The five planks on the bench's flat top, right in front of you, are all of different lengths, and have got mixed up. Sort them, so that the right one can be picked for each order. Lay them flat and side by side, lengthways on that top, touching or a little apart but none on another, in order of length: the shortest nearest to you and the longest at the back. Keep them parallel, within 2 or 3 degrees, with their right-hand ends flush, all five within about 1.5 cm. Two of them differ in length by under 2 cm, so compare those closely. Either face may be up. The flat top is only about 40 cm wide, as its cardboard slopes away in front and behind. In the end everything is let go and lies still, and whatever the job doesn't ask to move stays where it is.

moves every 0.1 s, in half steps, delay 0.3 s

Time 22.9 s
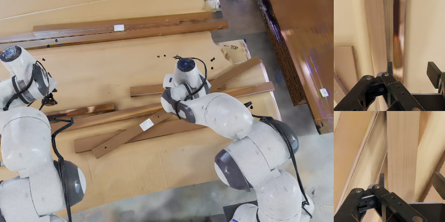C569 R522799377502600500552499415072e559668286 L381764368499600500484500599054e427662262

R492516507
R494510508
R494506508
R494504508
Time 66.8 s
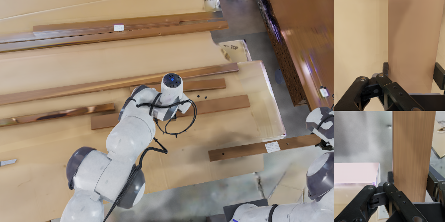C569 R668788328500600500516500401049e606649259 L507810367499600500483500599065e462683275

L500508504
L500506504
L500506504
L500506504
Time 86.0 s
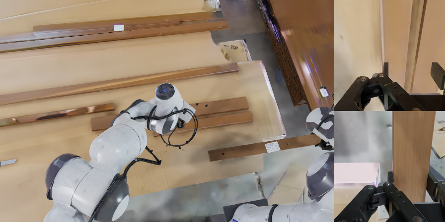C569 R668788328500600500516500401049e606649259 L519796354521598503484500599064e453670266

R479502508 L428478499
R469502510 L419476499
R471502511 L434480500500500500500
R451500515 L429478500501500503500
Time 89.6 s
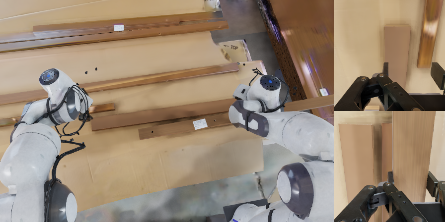C569 R588790357499600502519502402049e591650266 L415777356510599501483501599064e425655250

R424510526495508497490 L410482522500500509500
R413510530495506497490 L400482524500502509500
R427510523496506500490 L418488523498502508500
R425512524494506499490 L414490524498502508500
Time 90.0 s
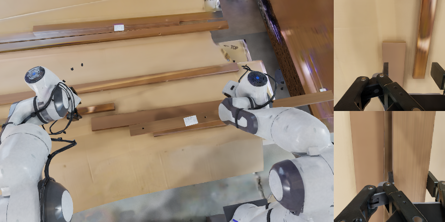C569 R577790361499600502518502402049e587651269 L404773356509600501483500599064e423655250

R424512526494508499490 L408490525498500508500
R416510529494508499490 L396490528498500508500
R430510522496508500490 L412492527497500507500
R425512524494506499490 L408492525497502507500
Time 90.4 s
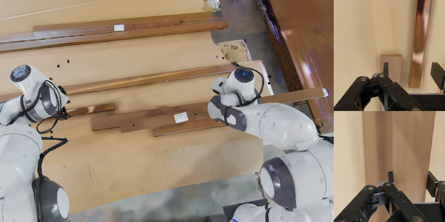C569 R567790365499600502519502402049e583652272 L394771356507600501483500599064e421655250

R421512523495506497490 L406492526498502508500
R412512527495506497490 L396490528498502510500
R426512521495508497490 L413492525498500508500
R424512522494508499490 L408490525497500507500
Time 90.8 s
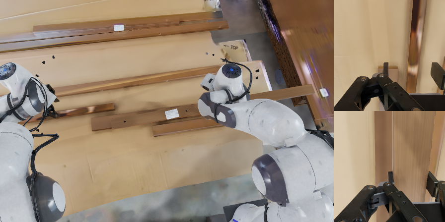C569 R557790369499600502519502402049e579655276 L382769357506600501483500599064e418657252

R422514525494508499490 L404490526497500507500
R414512528494508499490 L392488527498502510500
R430512522496506500490 L408492525498502510500
R423514523496506500490 L409494524498502510500
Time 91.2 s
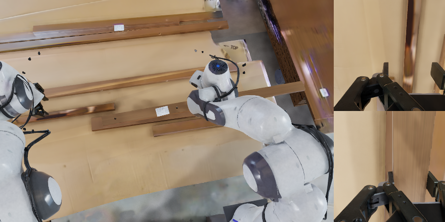C569 R545791373499600502518502402049e574658279 L370766357505600501483500599064e414659254

R418516523494506499490 L408492523496500509500
R410514526494508499490 L399490523496500509500
R427514519494508499490 L416492523497500507500
R424516522495508497490 L427496523497502507500
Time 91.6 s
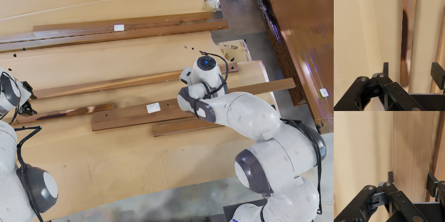C569 R534791377499600502519502402049e570661283 L359765358503600501483499599064e411661256

R421516523495508497490 L441498523497502507500
R410516526495508497490 L445498523497502507500
R428514521495508497490 L453500520497500507500
R425516522495506497490 L463502518497500507500
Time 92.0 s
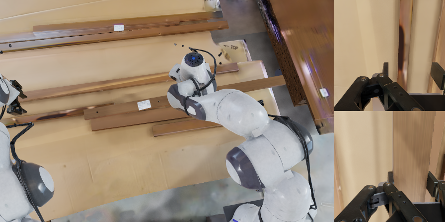C569 R523791381499600502519502402049e565665286 L350763359503600501483500599064e408663258

R424516526495506497490 L471502515497500507500
R413516530495508497490 L475502515497502507500
R432516523495508497490 L476502513497502507500
R427518523495508497490 L476502513497500507500
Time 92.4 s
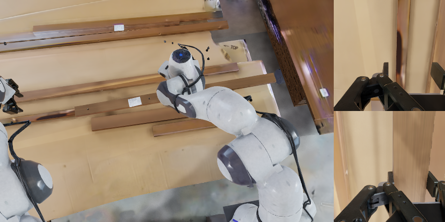C569 R512791385499600502519502402049e560670290 L347763359502600501483500599064e407665260

R422520525495506497490 L481502513
R413518530495506497490 L486504511
R430518522496508498490 L494502508
R426520525496508498490
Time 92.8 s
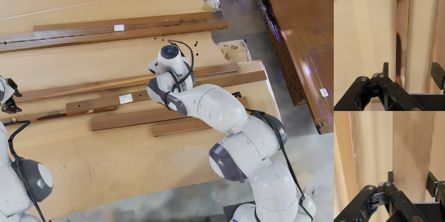C569 R502791389499600502519502402049e556676293 L345763360500600500484500599064e406666261

R424522526495508496490 L504498500
R421522527495508496490 L504496497
R435520525495508496490 L502496496
R448534522497506496490 L503496495
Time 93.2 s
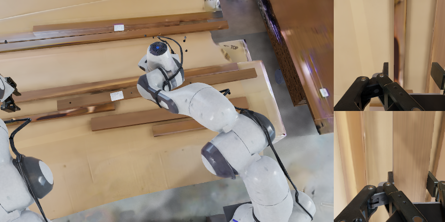C569 R491792392498600501519502402049e551683297 L344763362499600499484501599064e406667262

R464544516497506496490 L503498495
R472548513497508496490 L503498495
R478546509495508496490 L504498495
R484538506495508496490 L504498495
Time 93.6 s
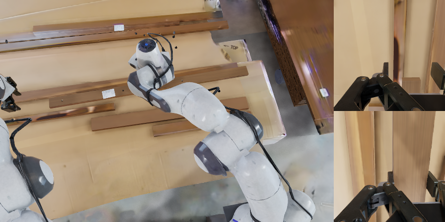C569 R481793396498600501519502402049e547692300 L343763362499600499483501599064e406667262

R488532501497508496490 L504498495
R494530499497508496490 L504498495
R497530496497508496490 L504498495
R499532497497508496490 L502500496
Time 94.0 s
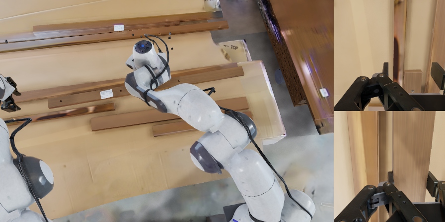C569 R479798397498600501519501402049e545697302 L343763362499600499483501599064e406667262

R499534497497508496490 L502500496
R499532497496508498490
R498526499496508498490
R498522499498508499490
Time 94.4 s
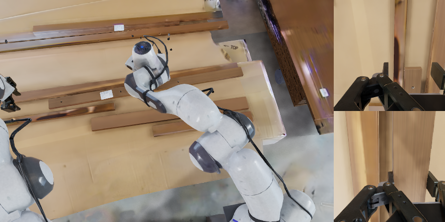C569 R479800397499600501519501402049e545699302 L344763361499600499483501599064e406667262

R498516499498508499490
R498516499498508499490
R498514499498508499490
R498514499498506499490
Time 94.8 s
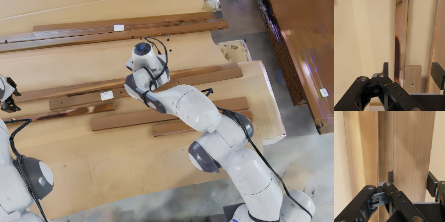C569 R479802397499600500519501402049e545700303 L344763361499600499483501599064e406666262

R502512501
R504506502
R505502503
R504496500
